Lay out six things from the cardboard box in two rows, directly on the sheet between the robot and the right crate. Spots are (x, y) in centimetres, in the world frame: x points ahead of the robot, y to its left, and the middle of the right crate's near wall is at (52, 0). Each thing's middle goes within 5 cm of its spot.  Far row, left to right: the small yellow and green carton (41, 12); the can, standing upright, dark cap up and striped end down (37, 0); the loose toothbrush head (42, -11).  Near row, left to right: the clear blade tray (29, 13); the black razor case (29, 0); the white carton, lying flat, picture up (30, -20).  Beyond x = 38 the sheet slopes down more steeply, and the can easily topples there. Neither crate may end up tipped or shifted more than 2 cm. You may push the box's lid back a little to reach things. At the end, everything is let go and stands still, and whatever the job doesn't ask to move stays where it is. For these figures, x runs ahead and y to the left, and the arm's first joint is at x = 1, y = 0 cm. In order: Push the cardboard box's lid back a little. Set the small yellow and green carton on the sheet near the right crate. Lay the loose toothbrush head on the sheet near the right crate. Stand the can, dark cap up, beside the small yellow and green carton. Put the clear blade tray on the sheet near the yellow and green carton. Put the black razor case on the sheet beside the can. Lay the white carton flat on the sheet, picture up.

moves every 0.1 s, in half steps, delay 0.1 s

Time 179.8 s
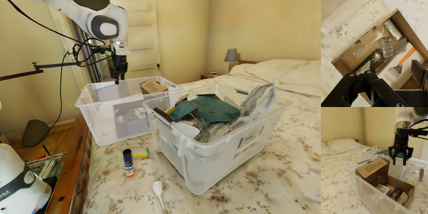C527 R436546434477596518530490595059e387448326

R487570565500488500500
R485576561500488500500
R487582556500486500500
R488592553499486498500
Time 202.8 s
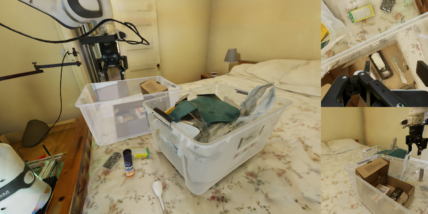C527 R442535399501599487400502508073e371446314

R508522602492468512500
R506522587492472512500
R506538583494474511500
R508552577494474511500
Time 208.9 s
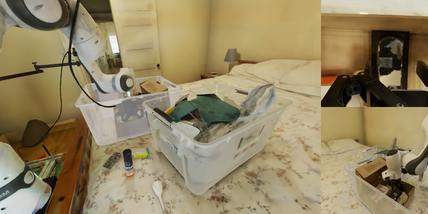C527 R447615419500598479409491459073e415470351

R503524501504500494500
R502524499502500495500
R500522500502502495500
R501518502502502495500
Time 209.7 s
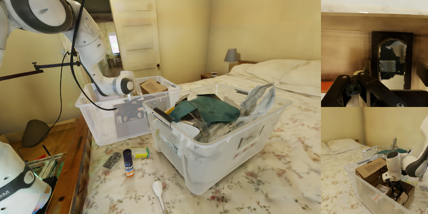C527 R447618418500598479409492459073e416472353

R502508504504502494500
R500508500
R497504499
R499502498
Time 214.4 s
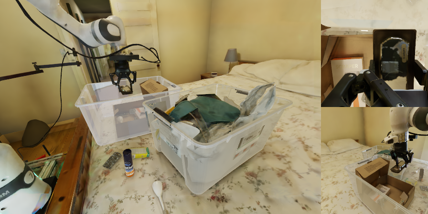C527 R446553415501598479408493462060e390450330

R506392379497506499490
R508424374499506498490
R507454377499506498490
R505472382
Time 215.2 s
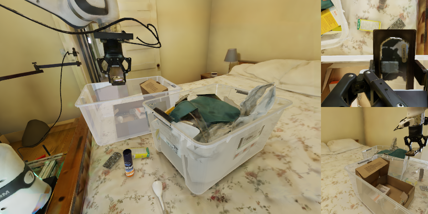C527 R448535387500597476406491466060e372446314

R505498417
R505498412501504497490
R504498411
R507500401500504496490
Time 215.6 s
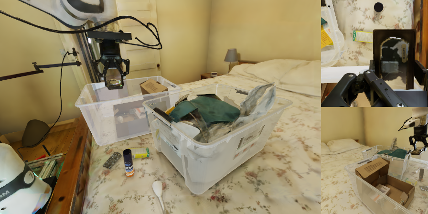C527 R448535375499597475406490467060e366446310

R508498418
R509504415499502494490
R511510410499502494490
R513516400499502494490
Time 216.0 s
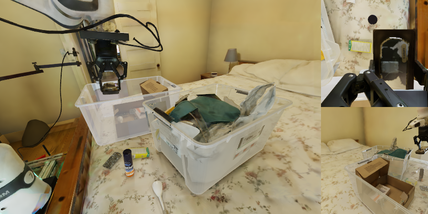C527 R448536364497597475406489469060e360447305

R514514417499502494490
R515522419500502491490
R516532421500500489490
R516542412500500489490
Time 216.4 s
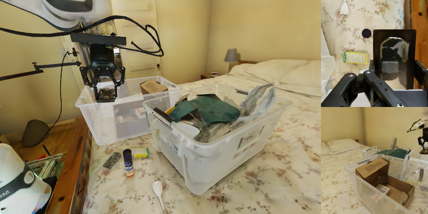C527 R448538352495596474405488471060e356448302

R516534427500500491490
R514544433500500491490
R513552435500498491490
R513564431500498491490
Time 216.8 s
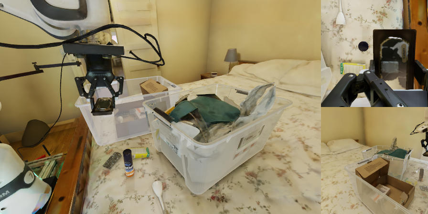C527 R448545342495596473405488473060e352449300

R513552444500498491490
R512560449503498492490
R510566454502498490490
R511578449502498490490
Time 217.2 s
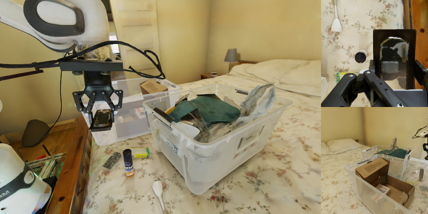C527 R447554334495596472405488473060e351450299

R510564458501498493490
R507568462501498493490
R510572467501498493490
R511586465501498493490
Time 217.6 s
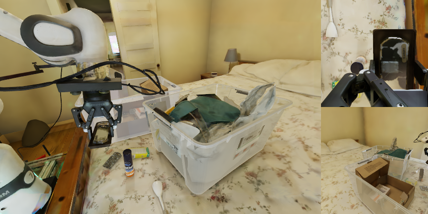C527 R446564328496596473404489473060e351449299

R511572471499498494490
R510576469
R511580471
R512590468
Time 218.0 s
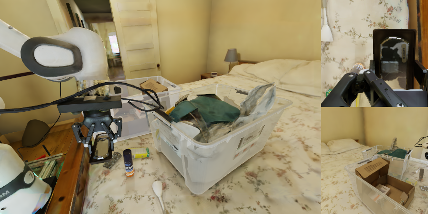C527 R445574324497596472405489472060e354448301

R510576474
R508580474
R508584474
R508594473
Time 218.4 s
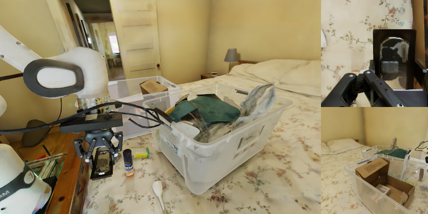C527 R445584320497596472405489472060e361447304

R506578480
R503584488505504496490
R507590495510504493490
R506588499510502493490
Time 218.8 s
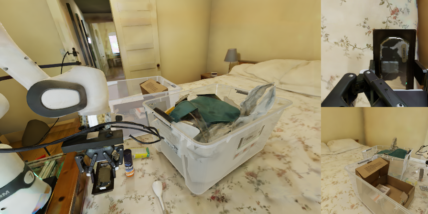C527 R444595316498596472405490472060e371445308

R502588505513504494490
R501582513515504495490
R504572518515504494490
R506562519515502494490
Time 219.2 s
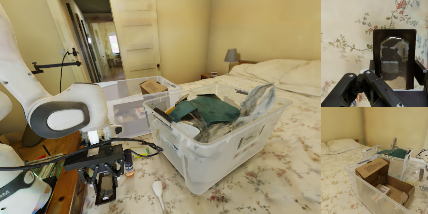C527 R444607315501597476404494472060e387446310

R510550518513502494490
R510542518510504498490
R509536516508504499490
R509532516507502497490
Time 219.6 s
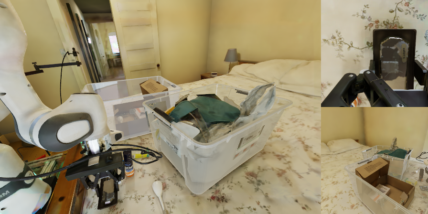C527 R443613316502598479404496472060e398449310

R508526514507502497490
R506524515505502498490
R506524515506502499490
R506520515505502498490
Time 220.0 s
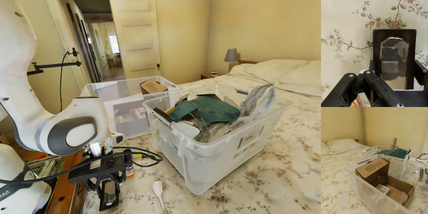C527 R444616316503598479404497472060e403450310

R506518515505500498490
R506514515505500498514
R505512515505500498512
R505508515505502498512
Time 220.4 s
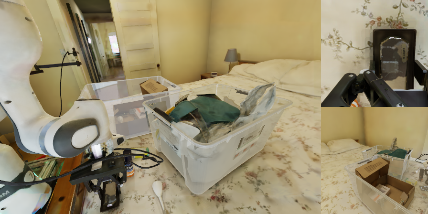C527 R444618316502598479404496472064e406451310

R505506515505502498506
R504506514506500499500
R504506514506500499500
R503506512
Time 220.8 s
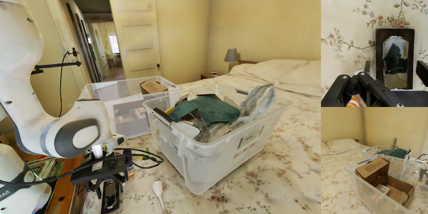C527 R444618317503598480404497473073e407452310

R501506508
R500504504
hold
hold
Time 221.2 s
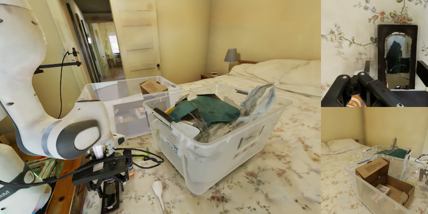C527 R444619318503598482404497472073e408452310

hold
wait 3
R504460494497500499500
R508420488494500501500
R510384483490498502500
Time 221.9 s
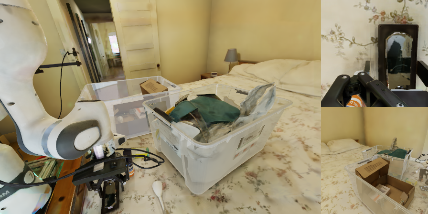C527 R445618318502598482404497473073e406452310

R501356473485496505500
R491344474485494505500
R483342481485494506500
R480342504491494504500
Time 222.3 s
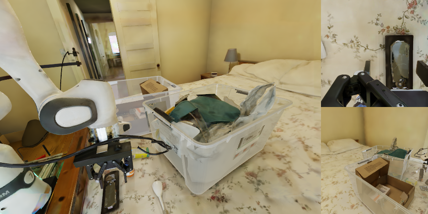C527 R451601316500597476404494474073e385446310

R481344526496496502500
R486346548
R489348564502496499500
R491350574
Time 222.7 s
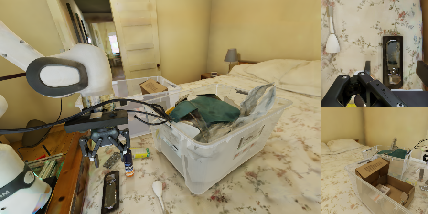C527 R452580320502596473404495474073e362447304

R491354578503496501500
R491360585
R491366589503496503500
R488376601
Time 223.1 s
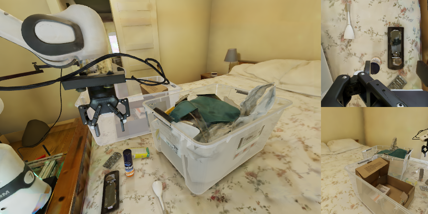C527 R454558332507596474404499472073e351449300

R485386614503498503500
R482410613503498501484
R479434607504500498484
R479452601504500498487
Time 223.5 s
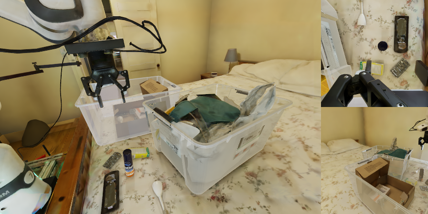C527 R455541347512597477405505470065e350450299

R479472572
R478480573503500503500
R476482580504500500500
R476482594505500498500
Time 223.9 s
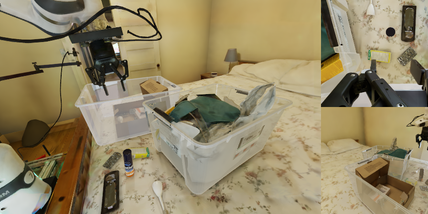C527 R455536359517596479405510470057e351449300

R476486580
R479492586504498498500
R480496589505498498500
R482498602507498497500
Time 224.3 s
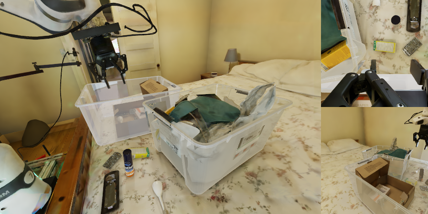C527 R454533370522596481406515469057e353449302

R482502584505498498500
R483502586505498498500
R483502591505498496500
R483500601507498495500
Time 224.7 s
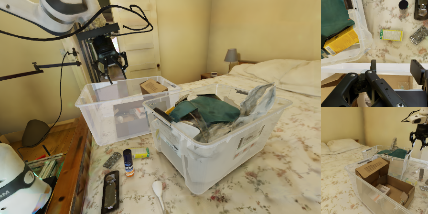C527 R452532382526595484407521469057e356448305

R486500583
R488500582502498495500
R491500585501498493500
R490498596502496490500
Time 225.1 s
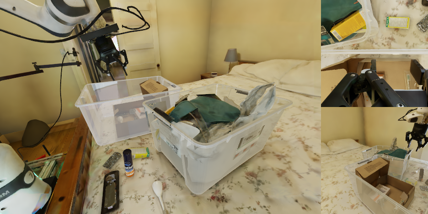C527 R451531394531594488408526469057e360447309

R488500582502498495500
R489508584502498495500
R490512587503498492500
R491516598504496489500
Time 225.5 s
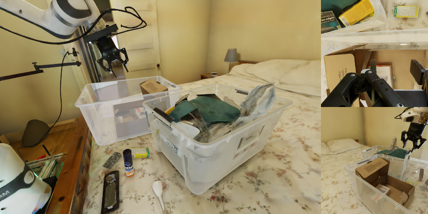C527 R450530406536593490410532469057e364446313

R489516579503496492500
R491530578503496492500
R494542577505498491500
R495554583504498489500
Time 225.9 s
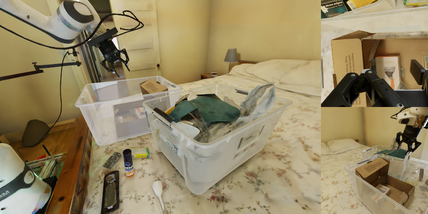C527 R450532418543590494414539468057e369446318

R494548566504498494500
R494560557502498495500
R500570550502498495500
R502582549503498492500
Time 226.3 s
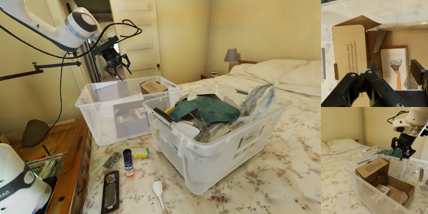C527 R450539427548587496416545468057e376447323

R497570538
R498578529503498497500
R500582520
R500592515502498495500
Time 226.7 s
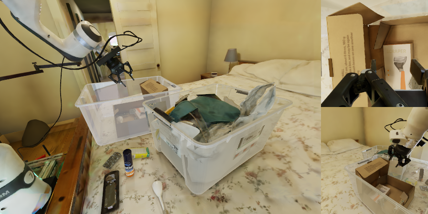C527 R451550433552585499419549469057e384448328

R495580509
R493584505501498497500
R495586504503498497500
R499594503502498495500
